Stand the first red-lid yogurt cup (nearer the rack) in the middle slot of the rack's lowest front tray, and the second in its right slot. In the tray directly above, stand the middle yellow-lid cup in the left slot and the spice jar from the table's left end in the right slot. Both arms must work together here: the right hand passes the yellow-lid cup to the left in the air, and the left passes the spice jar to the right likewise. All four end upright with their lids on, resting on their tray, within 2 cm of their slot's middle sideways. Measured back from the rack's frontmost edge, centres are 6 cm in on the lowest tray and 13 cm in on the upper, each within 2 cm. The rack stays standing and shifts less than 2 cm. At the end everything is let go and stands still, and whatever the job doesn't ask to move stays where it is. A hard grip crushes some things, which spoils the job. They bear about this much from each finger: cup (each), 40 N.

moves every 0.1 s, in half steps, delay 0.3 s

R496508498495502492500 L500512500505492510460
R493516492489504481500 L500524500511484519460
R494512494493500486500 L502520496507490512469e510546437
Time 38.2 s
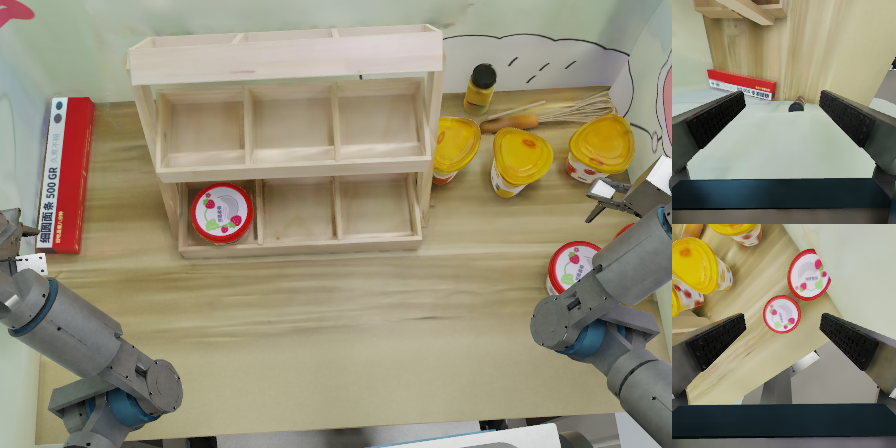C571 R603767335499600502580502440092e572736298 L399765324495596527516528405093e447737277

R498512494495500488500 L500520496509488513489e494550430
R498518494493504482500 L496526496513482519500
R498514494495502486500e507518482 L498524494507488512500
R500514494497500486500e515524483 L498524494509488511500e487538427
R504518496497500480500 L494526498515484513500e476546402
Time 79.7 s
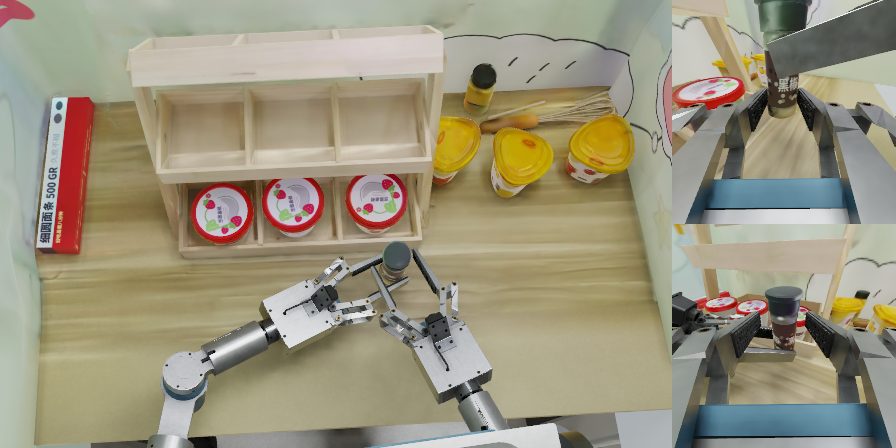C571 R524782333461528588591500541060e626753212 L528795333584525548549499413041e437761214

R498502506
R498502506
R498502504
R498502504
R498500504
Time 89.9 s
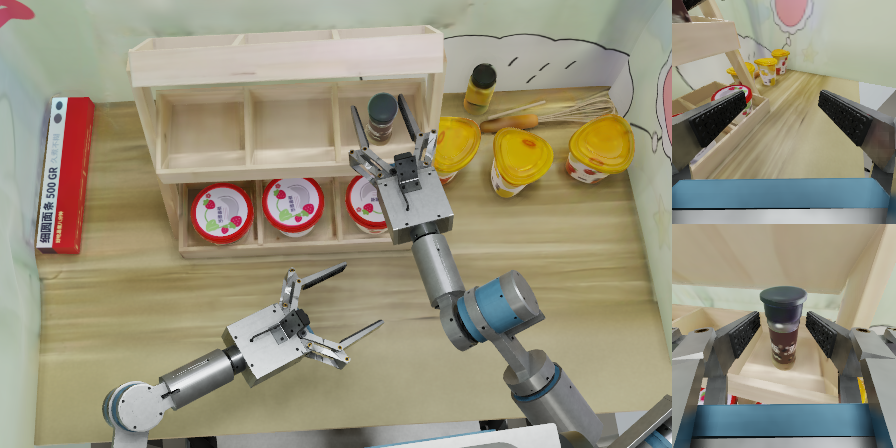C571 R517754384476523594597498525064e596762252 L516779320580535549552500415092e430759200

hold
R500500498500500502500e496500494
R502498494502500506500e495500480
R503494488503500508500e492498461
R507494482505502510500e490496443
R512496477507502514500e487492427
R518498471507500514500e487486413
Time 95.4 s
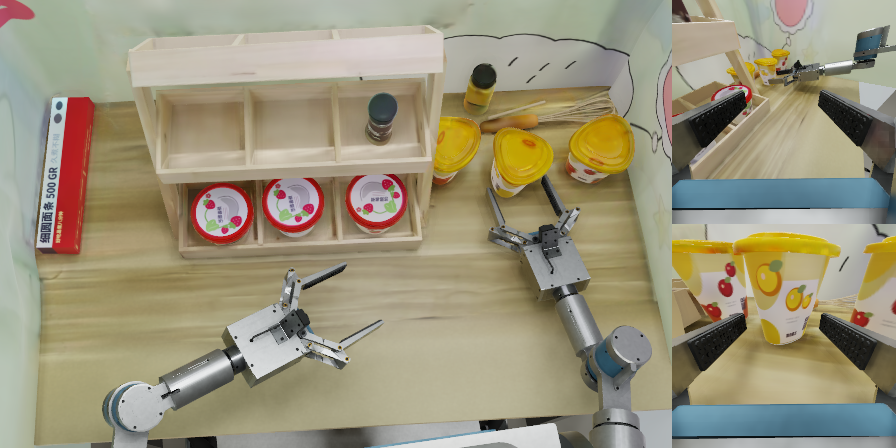C571 R578811378477524594597500524091e593756222 L516779320580535549552500415092e430759200

R497504510
R497502508
R497502508
R497502508
R500502506
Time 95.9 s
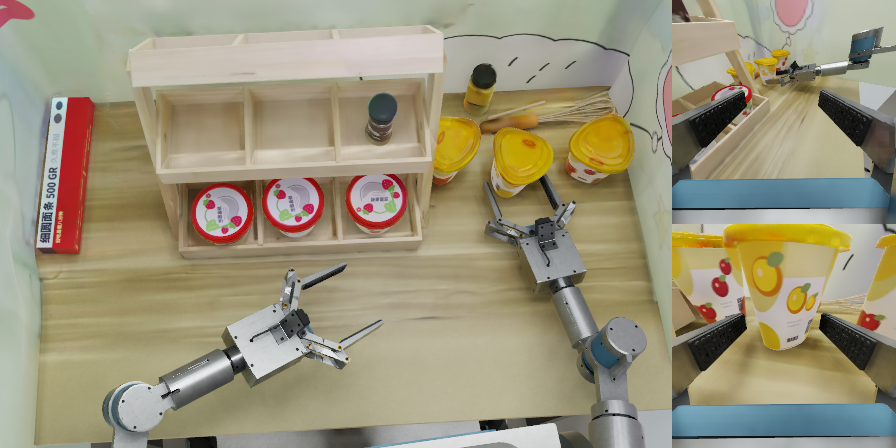C571 R577812381477524594597500524091e595757225 L516779320580535549552500415092e430759200

R500500506e512504505
R500500506e514504503
R500502506
R500502504
R500500504
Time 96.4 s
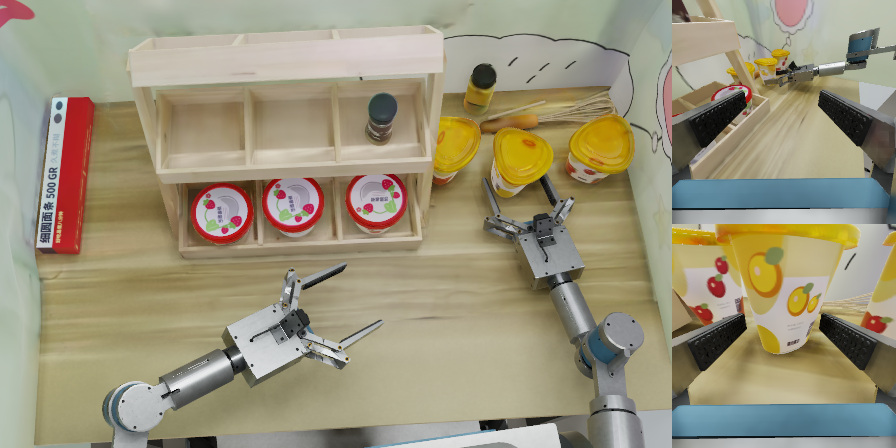C571 R577812383477524594597500524091e596758226 L516779320580535549552500415092e430759200

R498502504
R498502504
R500500504
R500500504
R498502504
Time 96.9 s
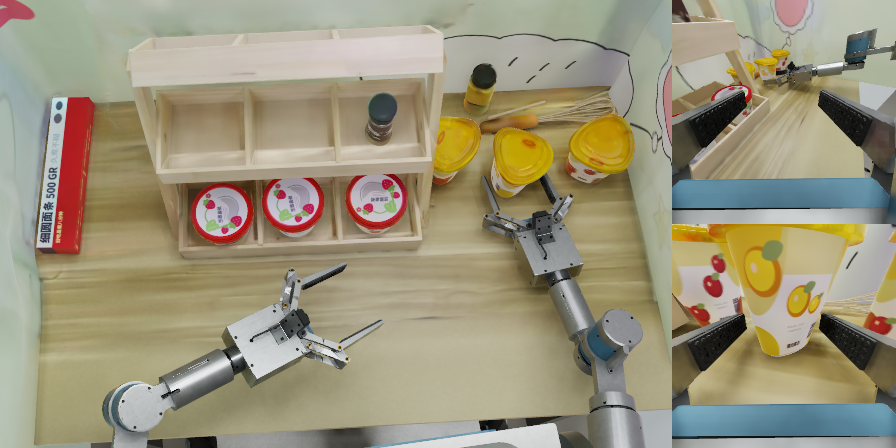C571 R577813384477524594597500524091e596758228 L516779320580535549552500415092e430759200

R498502506
R500502506
hold
hold
hold
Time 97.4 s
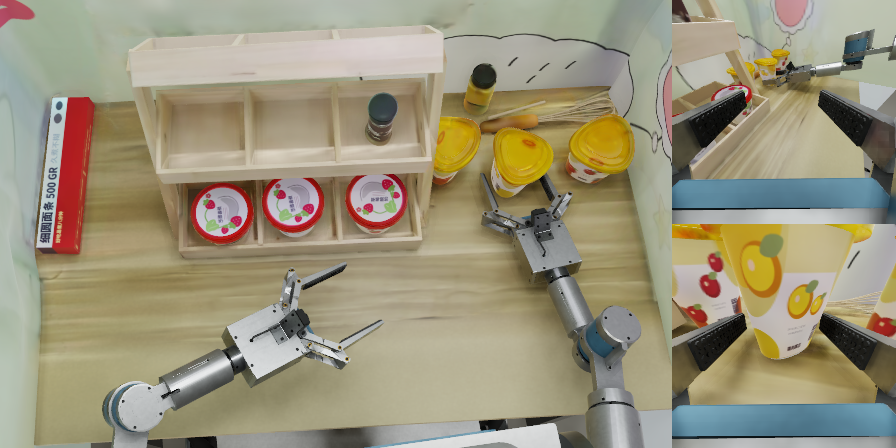C571 R576813386477524594597500524091e596759229 L516779320580535549552500415092e430759200

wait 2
R498500500500500500495
R500500500500500500495
R500500500500500500489
R500500500500500500489
R500500500500500500489
R500500500500500500489
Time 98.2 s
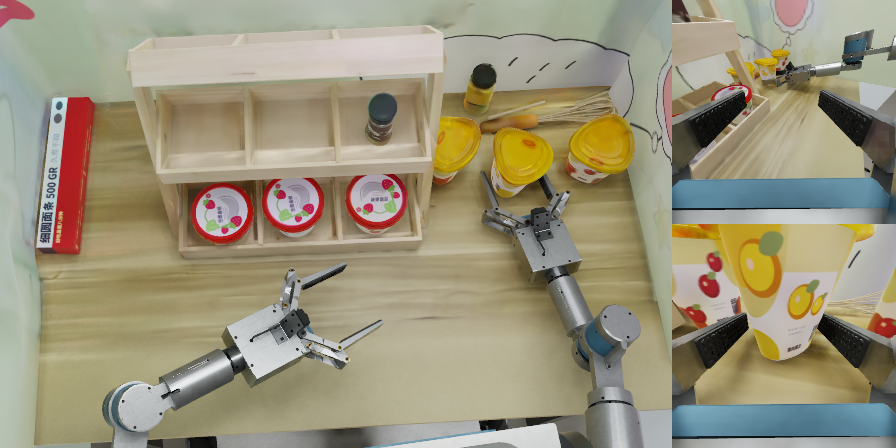C571 R576813386477524594597500524086e596759229 L516779320580535549552500415092e430759200

R500500500500500500489
R500500500500500500489
R500500500500500500489
R500500500500500500489
R500500500500500500489
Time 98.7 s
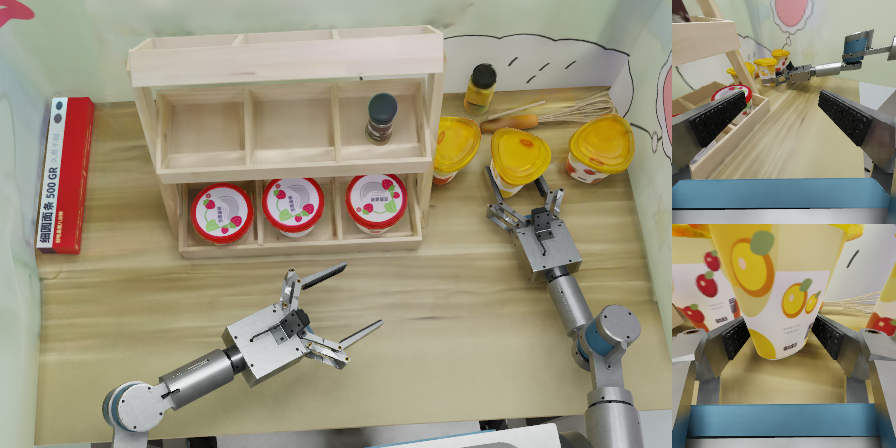C571 R577813386477524594597500523068e596759229 L516779320580535549552500415092e430759200

R500500500500500500489
R500500500500500500495
R500500500500500500495
R502490494500500500495
R503480488500500500505
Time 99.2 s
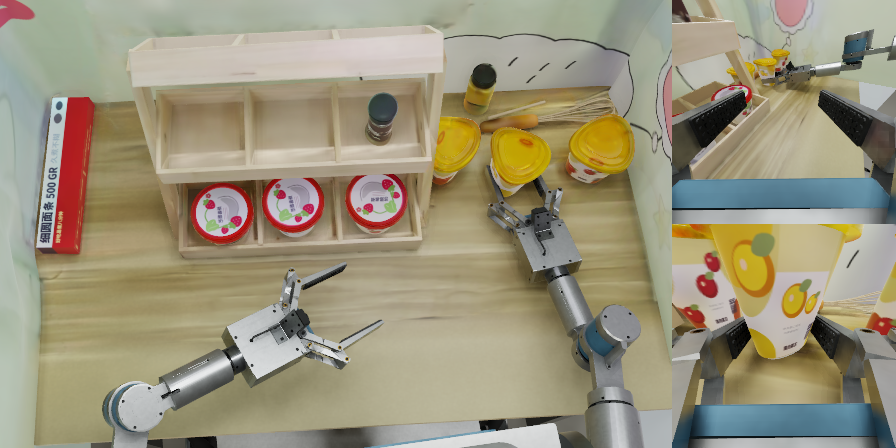C571 R577813386477524594597500523065e596759229 L516779320580535549552500415092e430759200

R503478486
R503480484
R503480482
R503482482
R503484482
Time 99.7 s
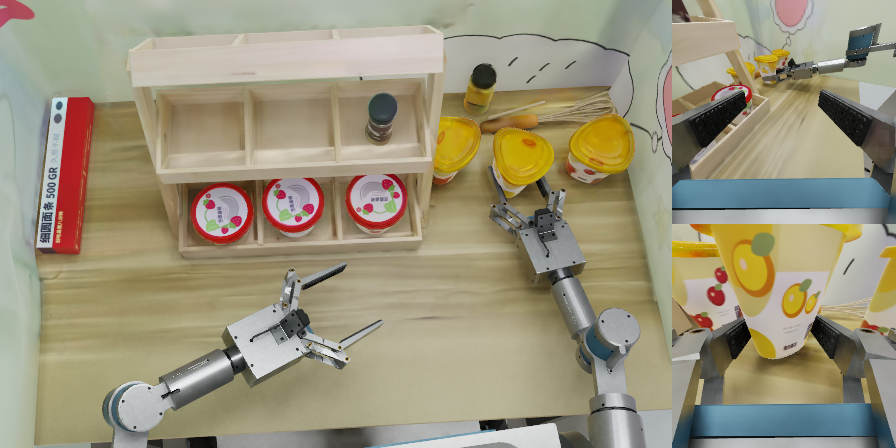C571 R577809384477524594597500524065e596758226 L516779320580535549552500415092e430759200

R505482480
R505482482
R505482482
R503480480
R503484482e509492479
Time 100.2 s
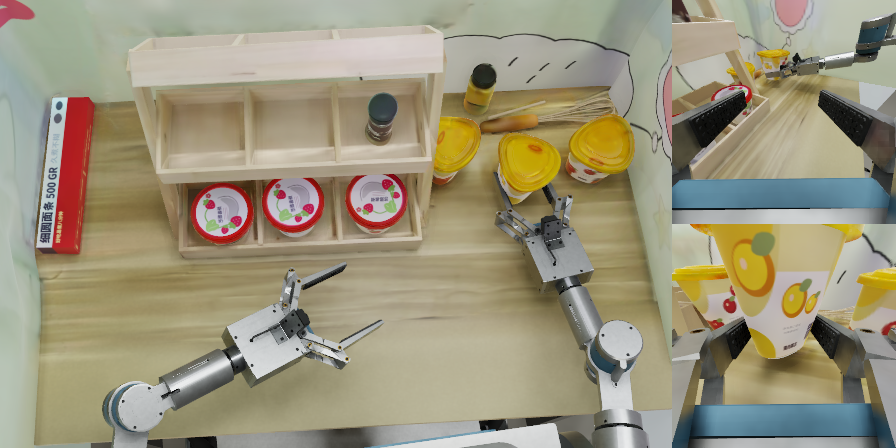C571 R578804379477524594597500524065e596756220 L516779320580535549552500415092e430759200

R503492490e513498489
hold
hold
hold
hold
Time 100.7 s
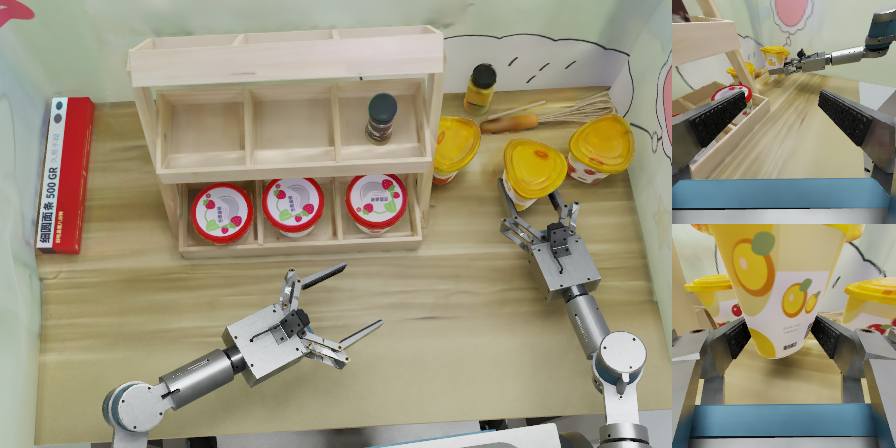C571 R579801375477525594597500524065e597754215 L516779320580535549552500415092e430759200

R484496495502496498500e508500497
R443488480504486496500e525498488
R393480457504474496500e545496479
R356480427504464496500e562492472
R338488394502458498500e570488468
R340498370498458498500e574484469
R359504359496462500500e568482472
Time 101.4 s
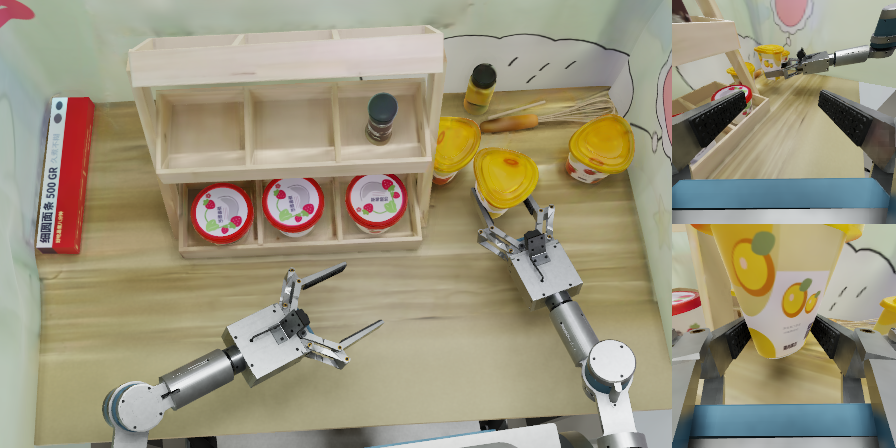C571 R562798368464522591593497537065e603753212 L516779320580535549552500415092e430759200

R396506375498470500500e556482477
R441506420498482500500e535488488
R480502469498494502500e512496495
R498500496
hold
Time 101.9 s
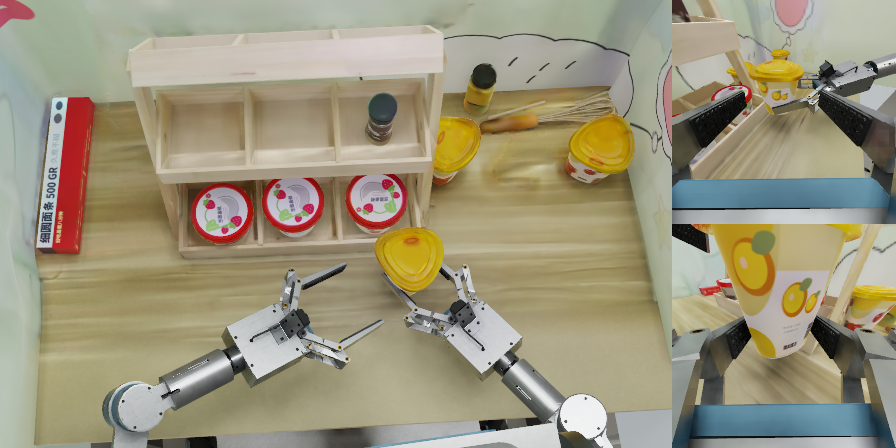C571 R526797335436524573575497566065e620750205 L516779320580535549552500415092e430759200

hold
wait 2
L510506505
L517512511
L517512513
L517510513
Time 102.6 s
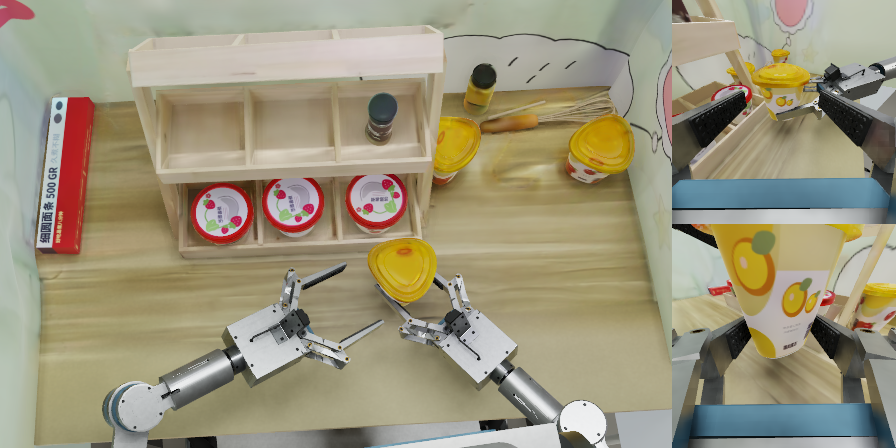C571 R524798333435524572574498567065e621749204 L516779320580536549552500415092e430759200

L519510513
L519510511
L517510511
L515510511
L515508511
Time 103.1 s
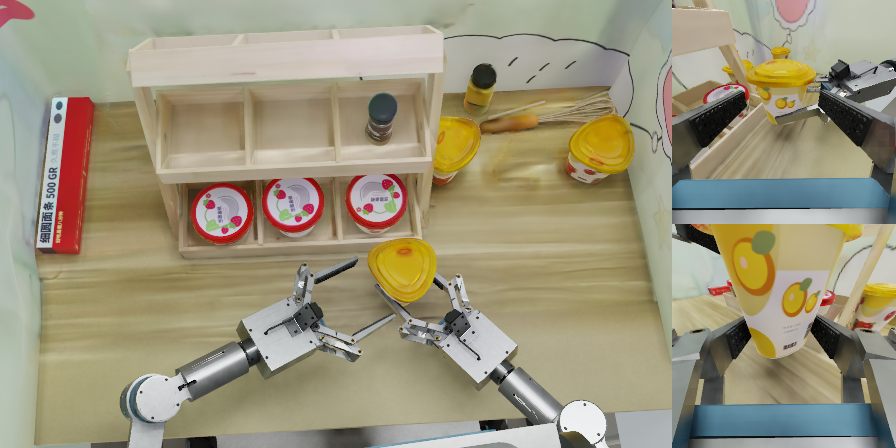C571 R524798333435524572574498567065e621749204 L521782323580536549552500415092e433759203

L513506509
L511506509
L510506507
L510504507
L510504507
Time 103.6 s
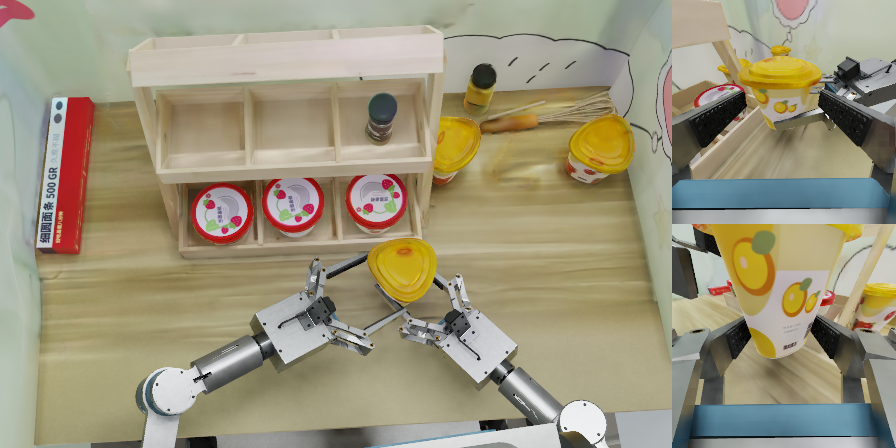C571 R524798333435524572574498567065e621749204 L525785326580536549552500415092e435760205

L510504507
L508504504
L506502504
L506502504
L506502502
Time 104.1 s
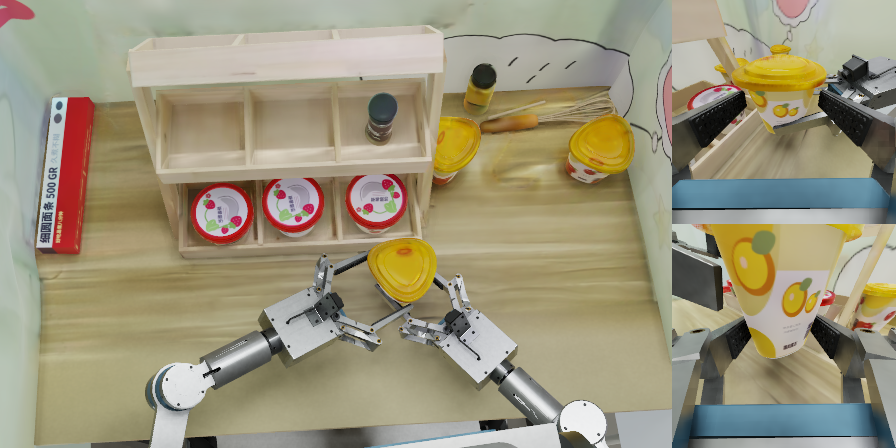C571 R524798333435524572574498567065e621749204 L527786327580536549552500415092e437760207

L504502502
L504504504
L504502504
L504500502
L504502502
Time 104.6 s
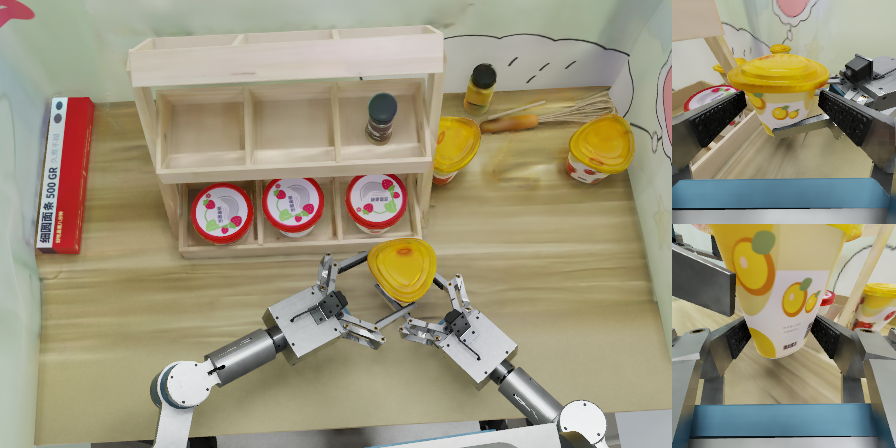C571 R524798333435524572574498567065e621749204 L529787328580536549552500415092e438760208

L504502502
L504502502
L504502502
L504502502
L504502504e492504507
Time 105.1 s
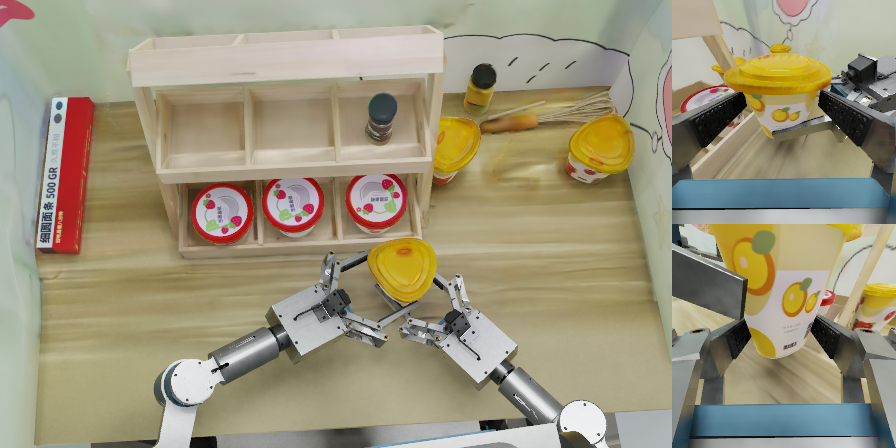C571 R524798333435524572574498567065e621749204 L530787329580536549552500415092e438760209

L504502504e491504509
hold
L502500502
hold
hold
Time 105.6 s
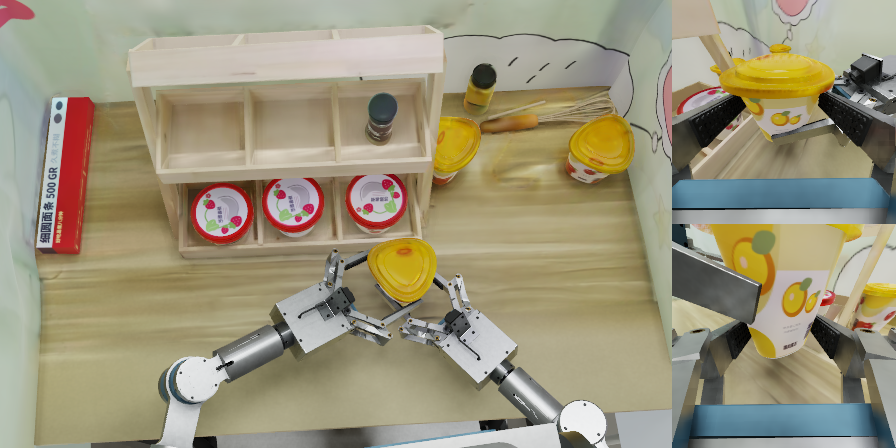C571 R524798333435524572574498567065e621749204 L531787330580535549552500415092e438760210

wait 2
L500500500500500500495
L498500498500500500495
L498500500500500500489
L500500500500500500489
L500500498500500500489
L500500500500500500489
L500500500500500500489
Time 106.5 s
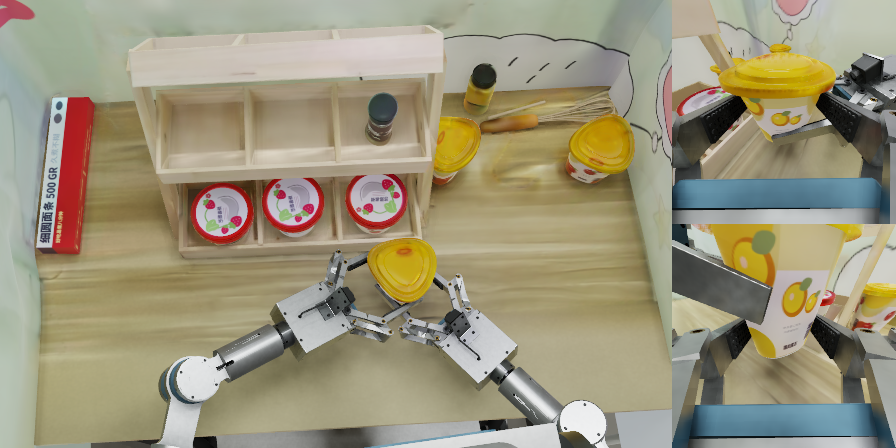C571 R524798333435524572574498567065e621749204 L531787330580536549552500415082e438760210

L500500500500500500489
L500500500500500500489
L500500500498500500495
R500498498500500500528 L500500500500500500495
R502498498500500498528 L500500500500500500495
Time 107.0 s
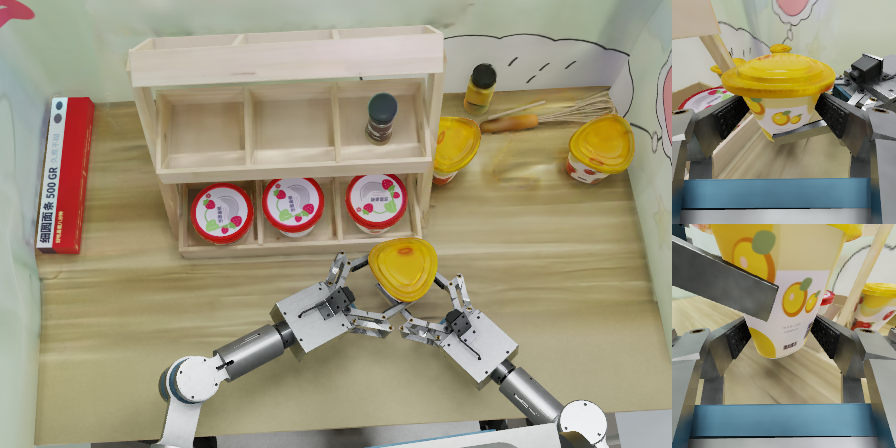C571 R525798333435524573574498567065e621749204 L531787330580535549552501415076e438760210

R502500498500500498520 L500498500500500500505
R500502498500498500505
hold
hold
hold
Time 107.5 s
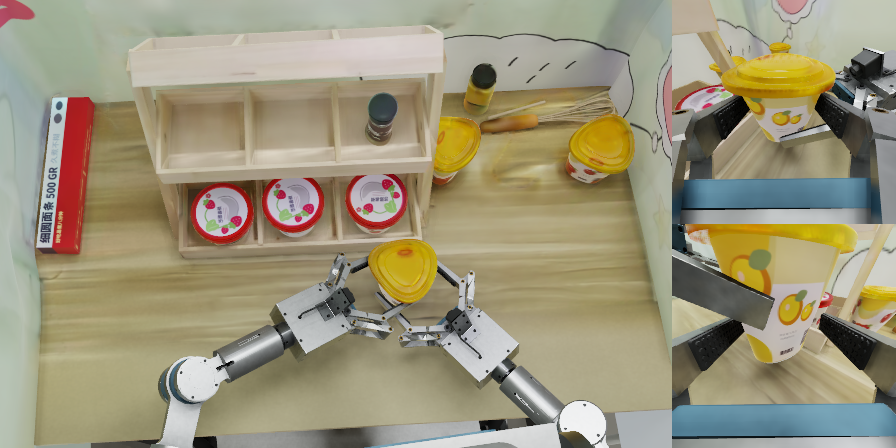C571 R525797334436524573574497567091e621749204 L531788329580536549552500415076e438760210

hold
L484424537511488487500e504498494
L427256606535458458500e515492477
L439310580526468468500e513494481
L398294562526464464500e517492479
L370272558529458460500e518490473
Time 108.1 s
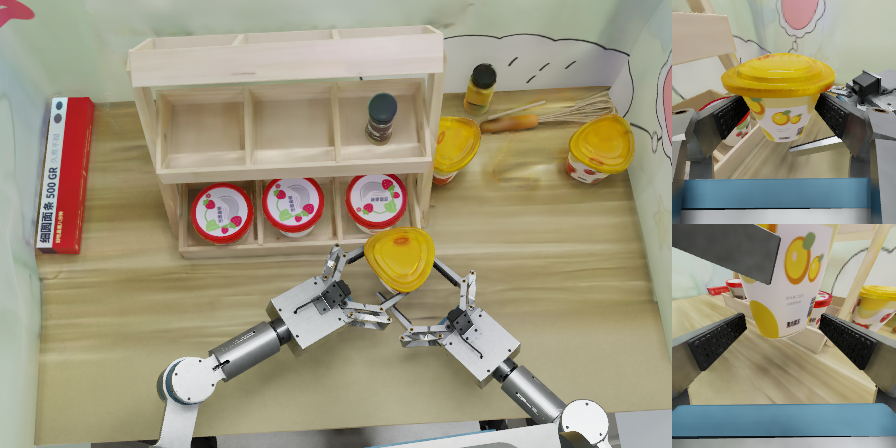C571 R525797334435524573574497567091e621749204 L527772336578524558560501420076e439760209

L428386526513478479500e509494489
L490486501
hold
hold
hold
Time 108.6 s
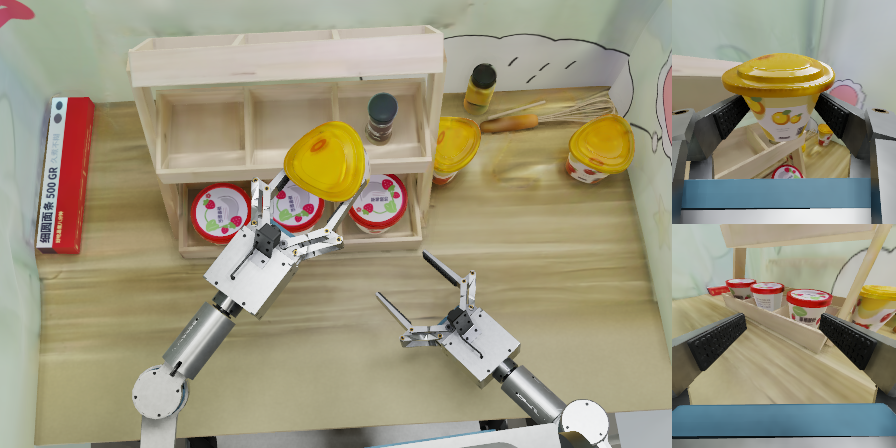C571 R525797334435524573574497567091e621749204 L505728351560492579579497439076e441758204

L439518516502488506500e473504490
L301546541505460520500e410508468
L205548545510442531500e365502453
L260522523508456527500e388494461
L402506504501482510500e453494485
L486500499
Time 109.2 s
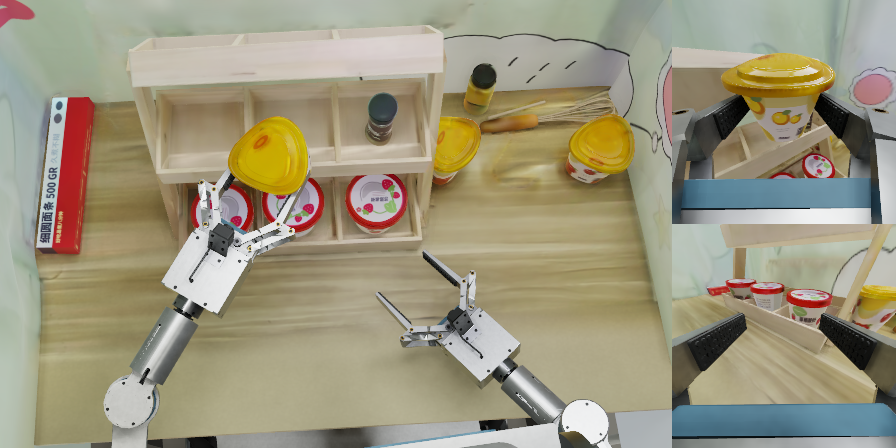C571 R525797334435524573574497567091e621749204 L477734356544494589590507456076e432759201

hold
hold
hold
R504498496 L499502512
R509496491 L498504524502500500500
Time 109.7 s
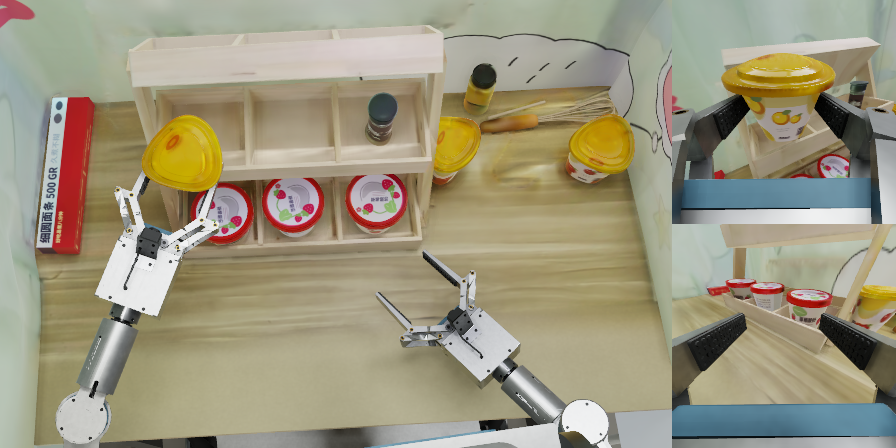C571 R525797334435524573574497567091e622749204 L456736358532496595594516469076e419758197

R506496494 L499502520
R506498492 L501504518
R509496491 L498508524
R507498490 L499506518
R507498490 L499510516
R509498491 L499516520
